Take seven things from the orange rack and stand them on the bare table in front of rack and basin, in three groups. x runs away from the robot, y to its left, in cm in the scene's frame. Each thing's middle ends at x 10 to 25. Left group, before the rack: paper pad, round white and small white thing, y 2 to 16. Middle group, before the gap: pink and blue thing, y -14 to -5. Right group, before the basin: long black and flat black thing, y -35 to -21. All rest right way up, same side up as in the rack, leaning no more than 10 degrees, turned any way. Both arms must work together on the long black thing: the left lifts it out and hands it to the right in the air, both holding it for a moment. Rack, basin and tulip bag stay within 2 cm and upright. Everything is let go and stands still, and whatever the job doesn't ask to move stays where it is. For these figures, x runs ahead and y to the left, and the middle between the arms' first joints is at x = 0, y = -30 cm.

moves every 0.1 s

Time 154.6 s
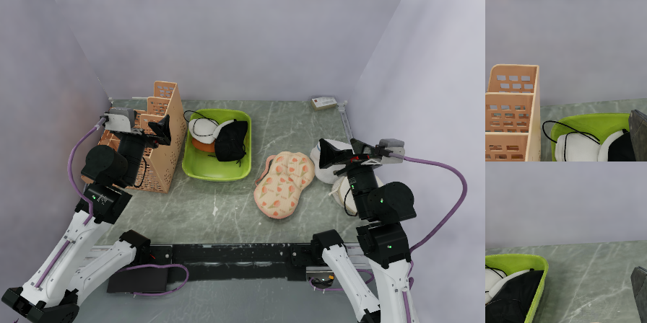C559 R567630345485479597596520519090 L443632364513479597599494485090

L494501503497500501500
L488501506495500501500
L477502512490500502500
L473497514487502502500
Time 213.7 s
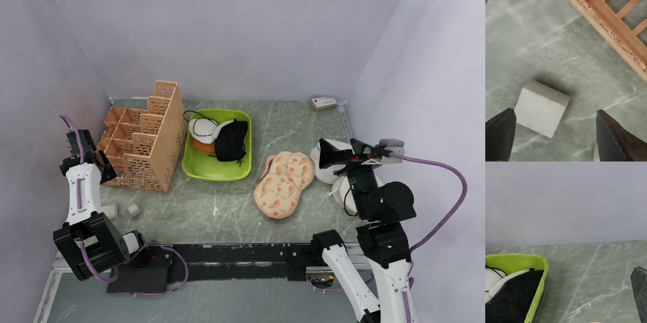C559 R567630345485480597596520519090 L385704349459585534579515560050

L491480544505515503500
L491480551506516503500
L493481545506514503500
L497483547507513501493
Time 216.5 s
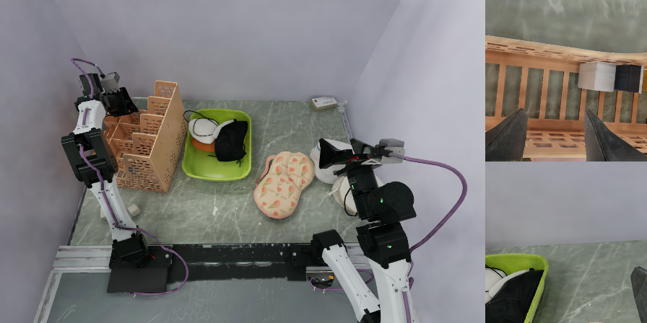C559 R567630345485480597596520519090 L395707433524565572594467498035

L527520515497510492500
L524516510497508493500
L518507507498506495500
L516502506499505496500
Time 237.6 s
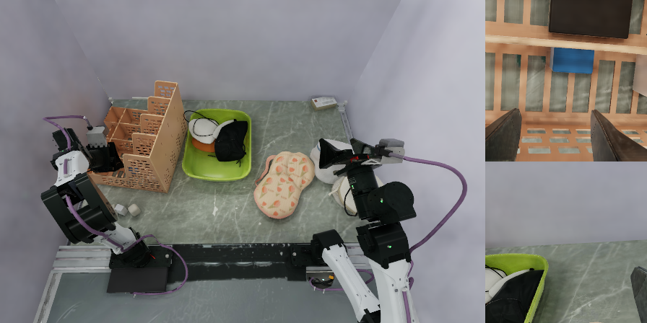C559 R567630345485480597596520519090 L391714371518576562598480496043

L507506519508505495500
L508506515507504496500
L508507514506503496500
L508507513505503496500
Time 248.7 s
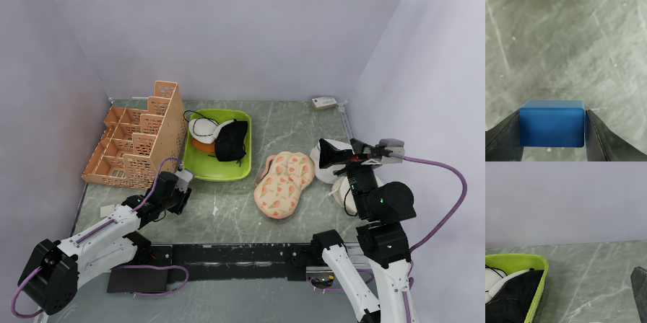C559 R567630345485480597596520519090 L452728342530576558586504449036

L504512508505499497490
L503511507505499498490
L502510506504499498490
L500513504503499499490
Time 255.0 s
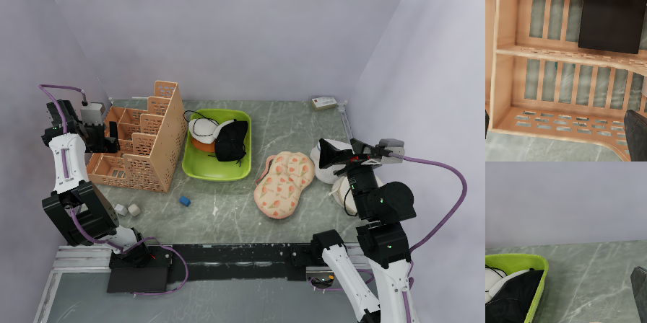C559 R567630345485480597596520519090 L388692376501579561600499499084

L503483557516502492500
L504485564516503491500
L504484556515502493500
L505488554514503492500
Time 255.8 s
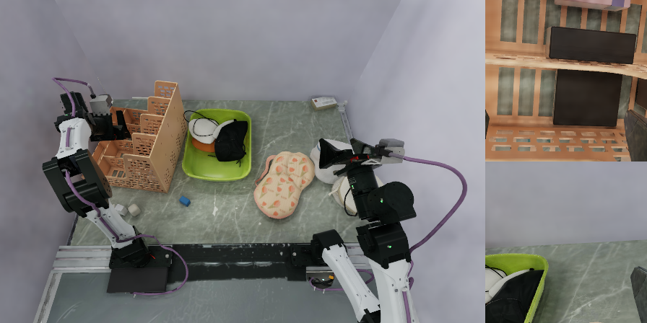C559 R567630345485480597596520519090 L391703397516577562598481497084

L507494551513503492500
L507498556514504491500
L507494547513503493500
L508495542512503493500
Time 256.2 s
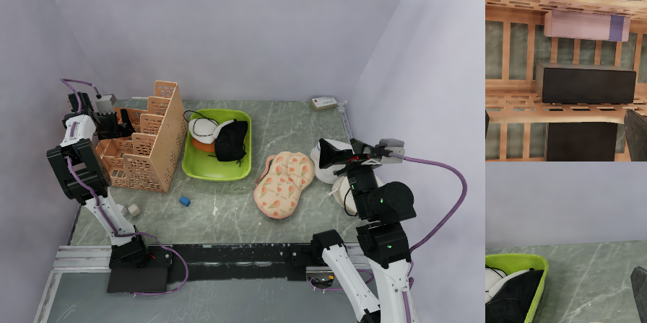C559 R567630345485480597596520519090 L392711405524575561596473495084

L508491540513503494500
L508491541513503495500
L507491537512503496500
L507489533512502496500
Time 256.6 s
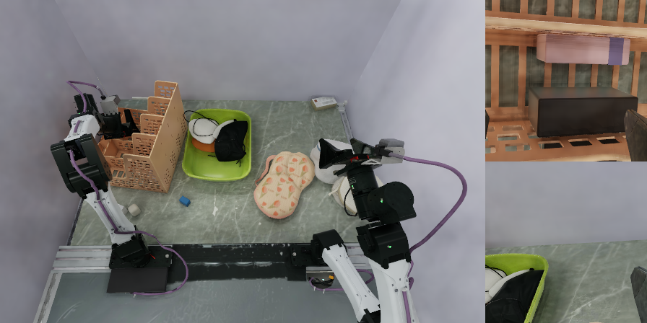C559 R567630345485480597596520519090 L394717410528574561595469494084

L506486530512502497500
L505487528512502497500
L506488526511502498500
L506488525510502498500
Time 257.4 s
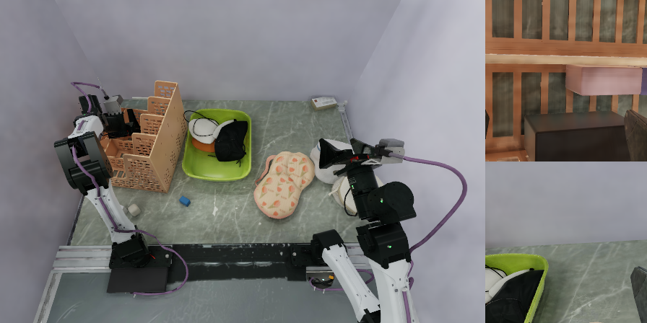C559 R567630345485480597596520519090 L395720414531571564594467492084

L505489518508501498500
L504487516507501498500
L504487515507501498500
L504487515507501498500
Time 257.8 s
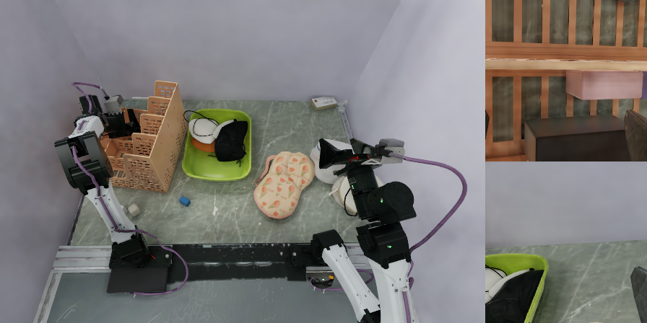C559 R567630345485480597596520519090 L395720415531570564594466491084

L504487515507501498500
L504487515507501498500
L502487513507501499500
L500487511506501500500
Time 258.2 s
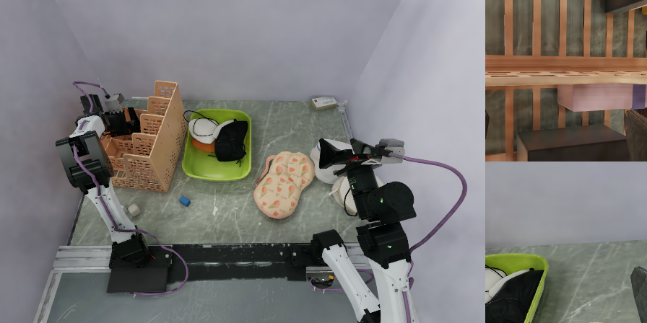C559 R567630345485480597596520519090 L397719417533567566593464490084

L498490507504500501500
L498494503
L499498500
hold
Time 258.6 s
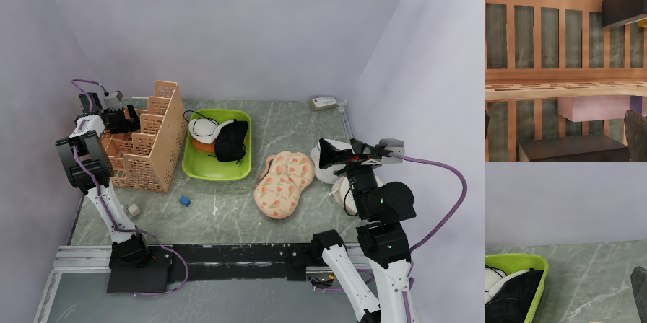C559 R567630345485480597596520519090 L396717419533565568593465489084

hold
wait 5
L506500498499500498460
L512500498498500496460
L517500498498500493460
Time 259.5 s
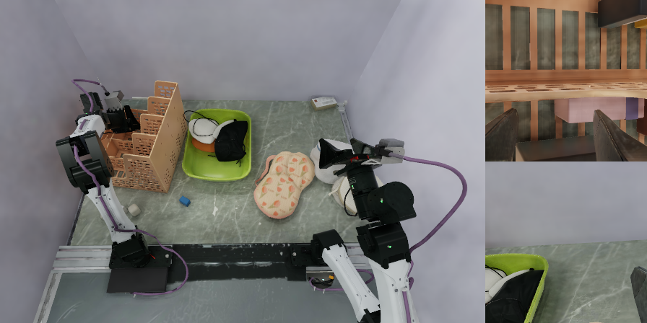C559 R567630345485480597596520519090 L398717419534565568593464489044

L521501497498500492460
L522501496497500490460
L523501495497500490476
L523499496498500489500
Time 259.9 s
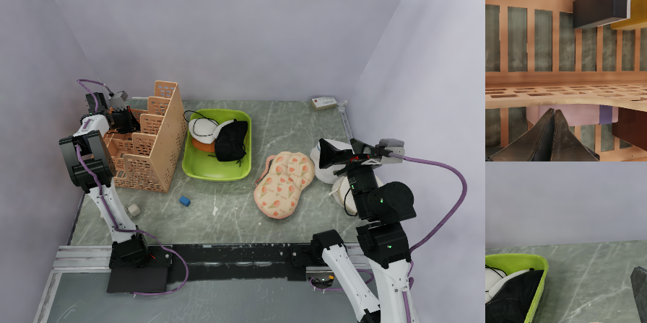C559 R567630345485480597596520519090 L403718419537565566590458490000

L523500496498501489500
L524501495498501488500
L524501495498501487500
L523503494498501486500
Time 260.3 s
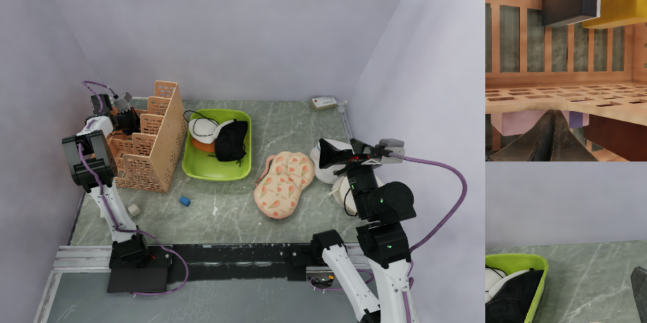C559 R567630345485480597596520519090 L409719418544562565586449491000

L521503494498501487500
L518502496498501488500
L514502497499501491500
L513503496499501492500
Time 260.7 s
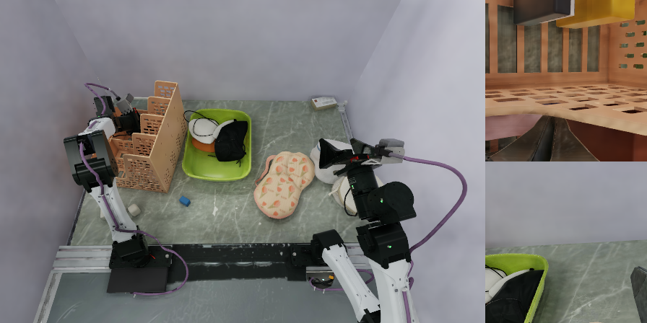C559 R567630345485480597596520519090 L413719418549559564581442492000

L512506495498502492500
L513507494498502492500
L513506495498502492500
L512508495498501492500
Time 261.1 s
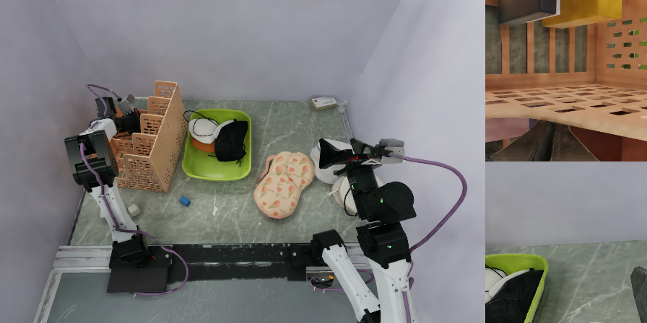C559 R567630345485480597596520519090 L416718418552557564578438492000

L510508495497501494500
L507508495498501495500
L505507496498501496500
L504508496498501497500
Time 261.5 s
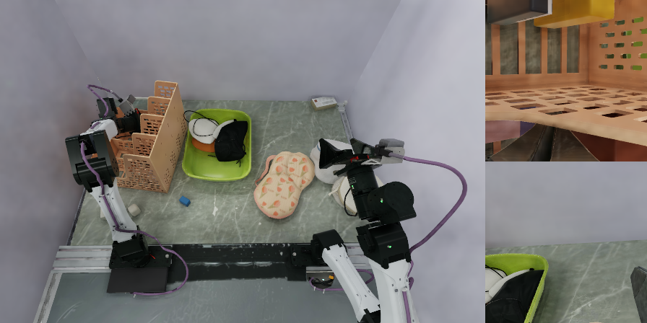C559 R567630345485480597596520519090 L417718418553555564576436492000

L504508495498501497500
L503508495498501497500
L503508496
L501505499
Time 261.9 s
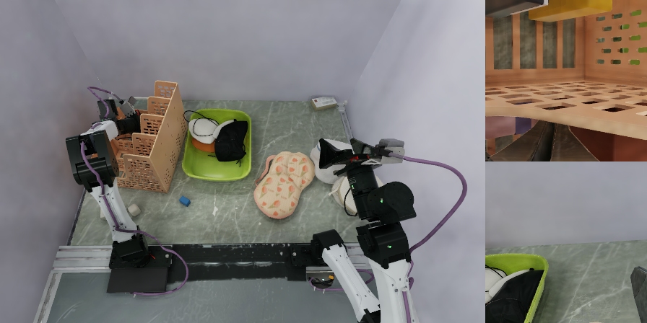C559 R567630345485480597596520519090 L418720417555555563575434492000

L500504500
L499503500
hold
hold
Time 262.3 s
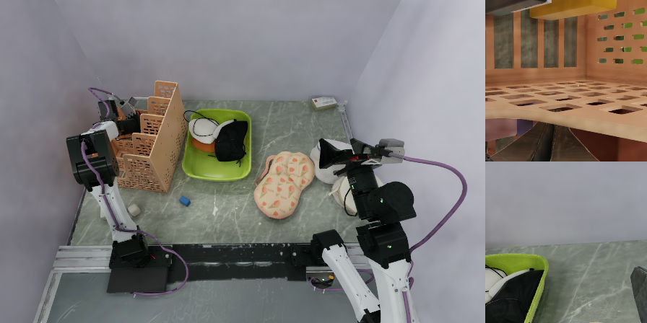C559 R567630345485480597596520519090 L418721417556555563574433492000

hold
L503505499
L507509498
L510514496499500499500
L513516496
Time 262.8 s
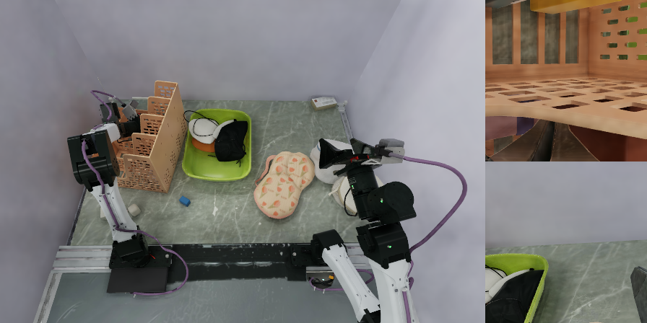C559 R567630345485480597596520519090 L420723415556555562574433493000

L510512499
L506510500
L502510500
L501510499
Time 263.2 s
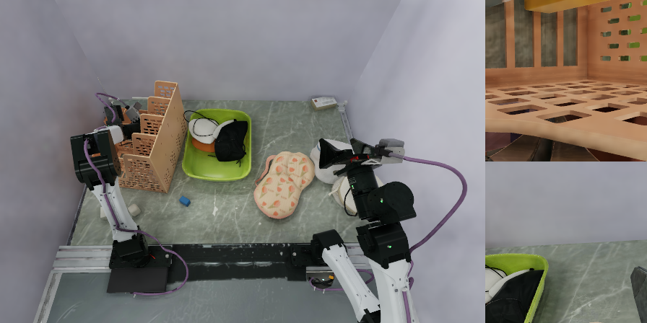C559 R567630345485480597596520519090 L422725416557554562573433491000

L501509498
L501506498
L501505498
L500504498
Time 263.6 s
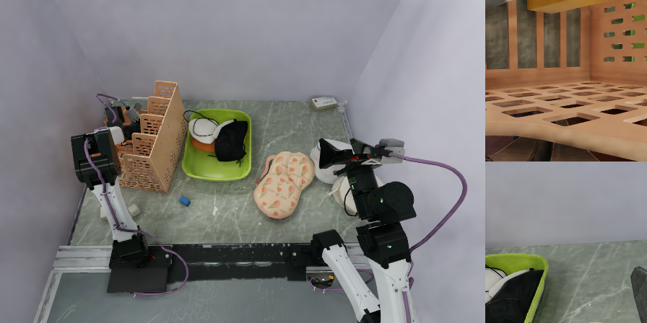C559 R567630345485480597596520519090 L422726416557553563573433491000

L499505499499499503500
L497505500500499505500
L495506500500499508500
L492506501501499510500
L490505502501499512500
L487505502502498515500
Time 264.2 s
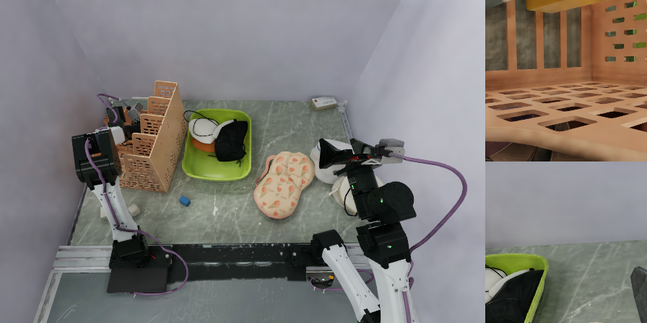C559 R567630345485480597596520519090 L423727416556554563575434490000

L484505502502498517500
L481505502502497519500
L478505502503497521500
L476505501503496522500
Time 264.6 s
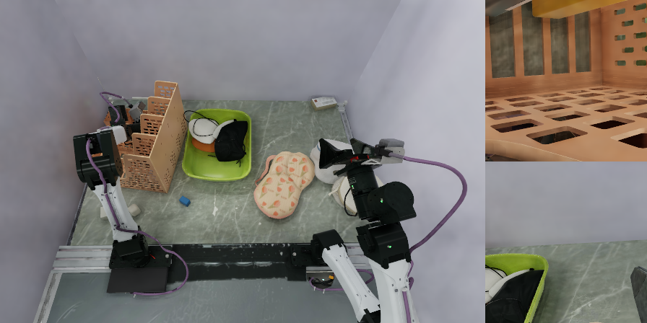C559 R567630345485480597596520519090 L422727417551557564580442487000

L474504501502496522500
L474504500502496522500
L479503499501497518500
L485499498501498513500
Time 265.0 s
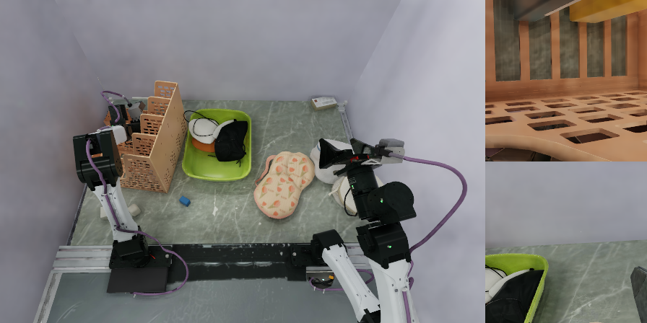C559 R567630345485480597596520519090 L418729418542562566588453488000

L488490497500498510500
L489482497500498508500
L481473498501498509500
L474464499503499510500
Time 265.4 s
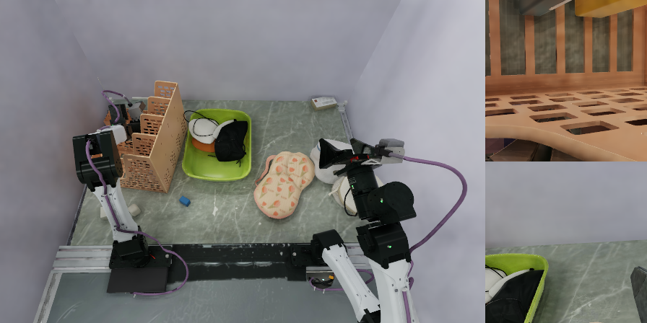C559 R567630345485480597596520519090 L417729417540565565589456488000

L465463502504499509540
L458464506505499508540
L459468506505499507532
L466473504504500505500
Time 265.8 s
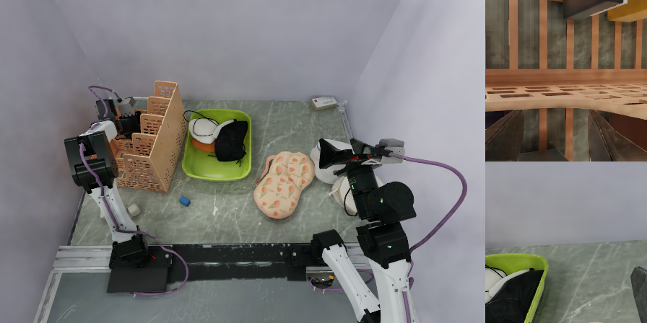C559 R567630345485480597596520519090 L407723418535565567591461490040

L476480502502502504500
L482483501502502503500
L487486502502502503500
L488491501501502502540
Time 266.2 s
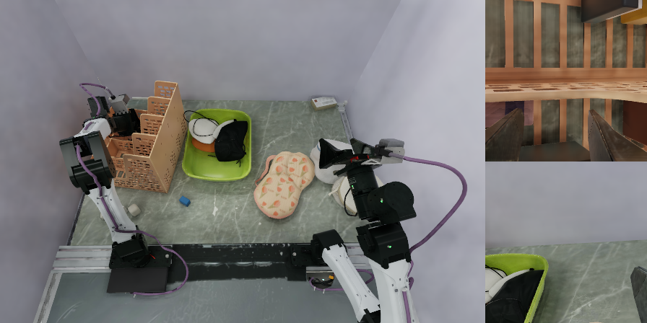C559 R567630345485480597596520519090 L402720418535565567592462489045

L488492502501502502540
L486491504501502502536
L484491503502501502510
L485491503502501502506
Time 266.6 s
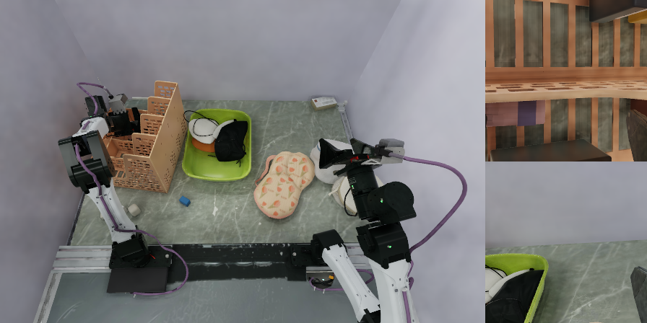C559 R567630345485480597596520519090 L400720418535565567592462489087

L489491502
L491491503
L494491503
L494491503
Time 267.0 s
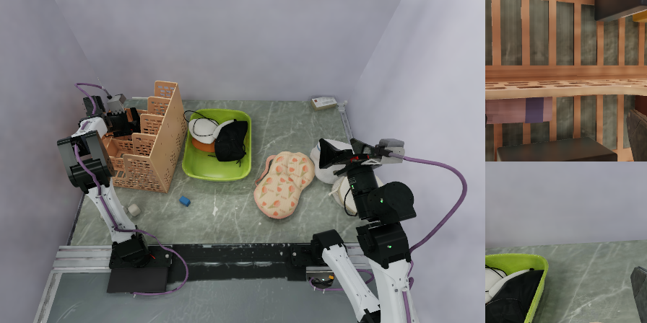C559 R567630345485480597596520519090 L399721418535565567592462489087

L494491503
L494491503
L494492502
L496495501
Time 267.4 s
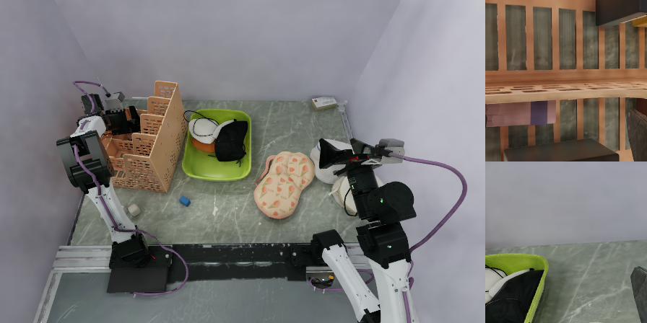C559 R567630345485480597596520519090 L398719419535565568592463488087

L498499499
hold
hold
hold
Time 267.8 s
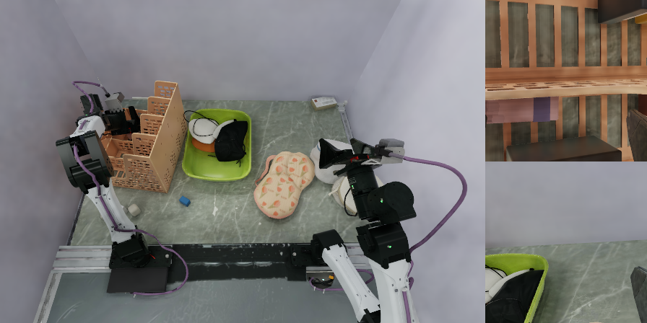C559 R567630345485480597596520519090 L397719418535565568592464488087

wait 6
L497499501500499506494
L495500501499498512494
L492501501499496518495
L489501500498495522500
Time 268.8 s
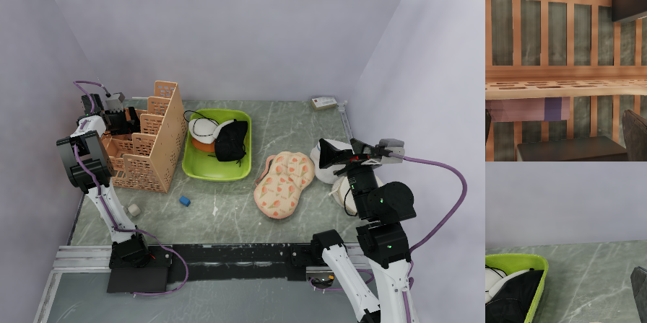C559 R567630345485480597596520519090 L396720419529568567595470489082

L489499500499495524500
L487497498499494525500
L486500497500494523500
L487505497500494521500
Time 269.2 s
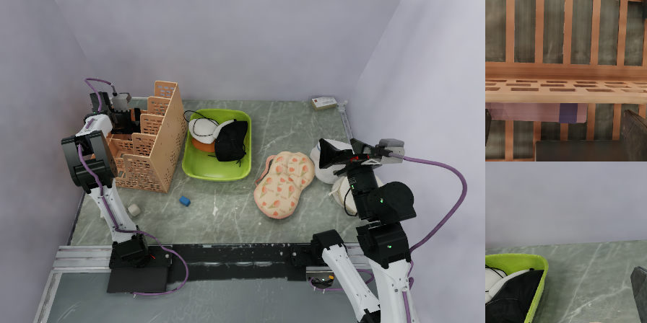C559 R567630345485480597596520519090 L395722419515574566599487492081

L488510498500495519500
L489512499499495518500
L491507500500496515500
L492507500501497511500
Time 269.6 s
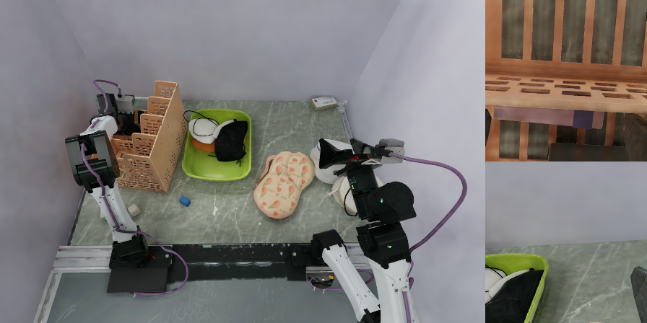C559 R567630345485480597596520519090 L393724419505576565600498494081

L494510498501497508500
L495510497500497506500
L496511497500498505500
L497511498500498504500
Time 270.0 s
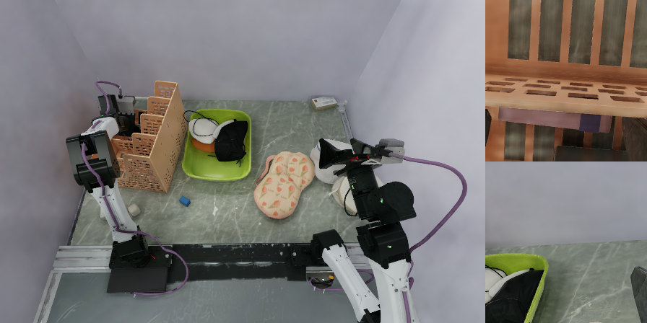C559 R567630345485480597596520519090 L392725419502576565600502495081

L497512498500498504500
L498515497499498503500
L498518496499498503500
L498518496498498503500
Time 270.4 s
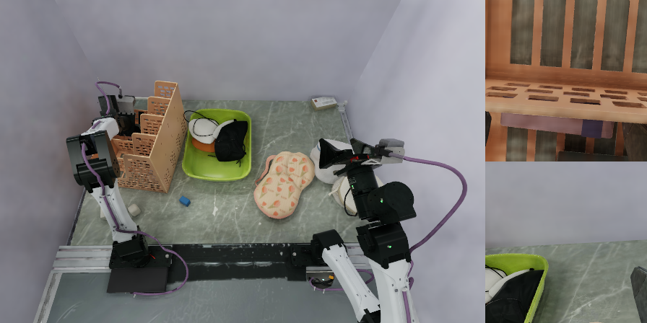C559 R567630345485480597596520519090 L392726420502575567600502495081

L498518495498498503500
L498516495498498503500
L497514495498498503500
L498514495498498503500
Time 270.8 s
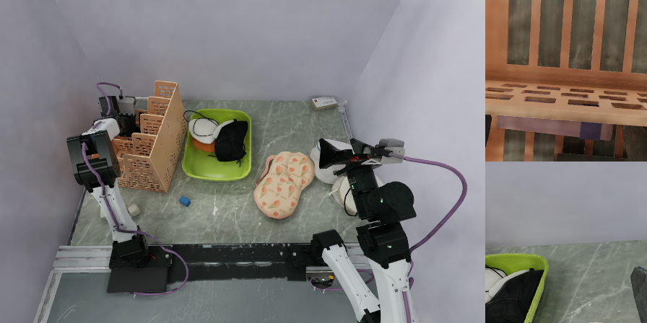C559 R567630345485480597596520519090 L392727420502575567600503495081

L498514495498498503500
L498513495498498503500
L498512494497499501500
L500511494497499500500
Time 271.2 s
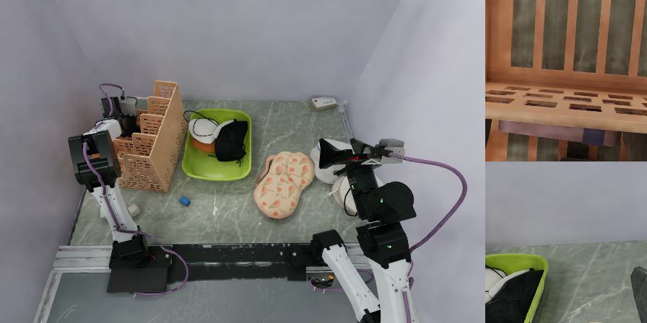C559 R567630345485480597596520519090 L392727420498574567600507495081

L501510494497499499500
L501510494497499498500
L501510493497499498500
L501510493497499498500
L501510494497499498500
L501510493497499498500
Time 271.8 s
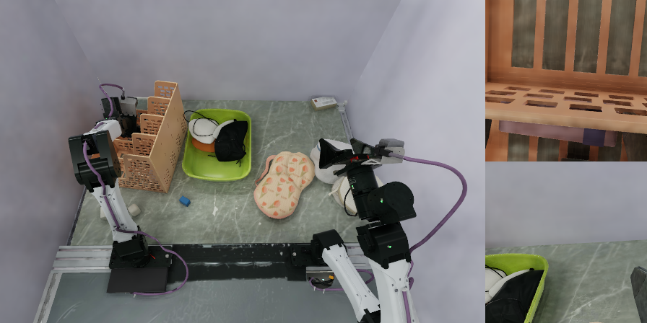C559 R567630345485480597596520519090 L392727420498574567600507495081

L501510493497499498500
L501510493497499498500
L502510493497499498500
L501510493496499498494
L501509494496499498494
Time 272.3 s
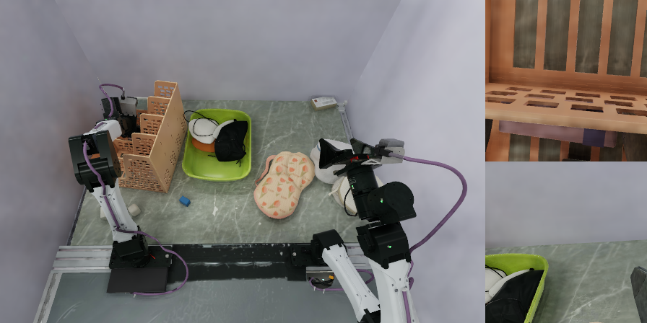C559 R567630345485480597596520519090 L392728420498574567600508495077

L502509494496499498495
L501504496497498498500
L500495499
L500492501
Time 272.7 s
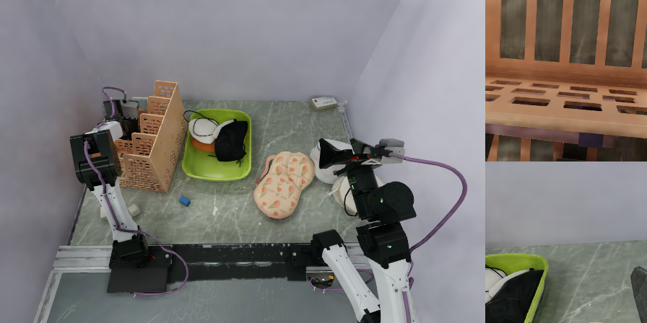C559 R567630345485480597596520519090 L392732419498576565600507495075

L500492501500499499485
L500492501500499499485
L499491501500499499490
L499491501
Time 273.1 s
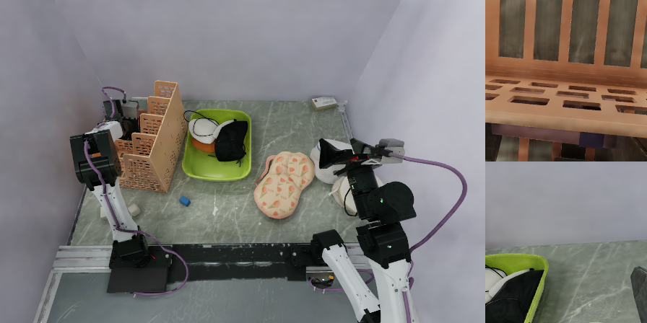C559 R567630345485480597596520519090 L392732419499577564600505496065

L499491502
L499491502
L499484503502500501506
L499478503
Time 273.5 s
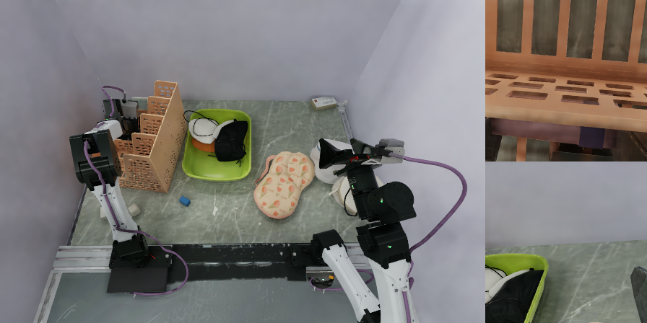C559 R567630345485480597596520519090 L392731418499578562600504496065

L499459502
L499440502503500501500
L497425503505500502500
L496420502505500502500
